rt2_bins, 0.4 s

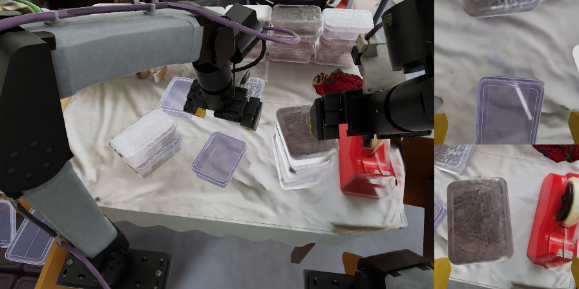R 228 -169 219, 56 10 -82, 17 -98 -1, 93. L 298 46 122, 22 -7 -97, -25 -97 2, 92. Camera -85 -8 566, 57 12 -81, 12 -99 -5

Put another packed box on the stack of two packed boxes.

0 128 128 128 128 128 128 0 165 119 131 127 125 137 0
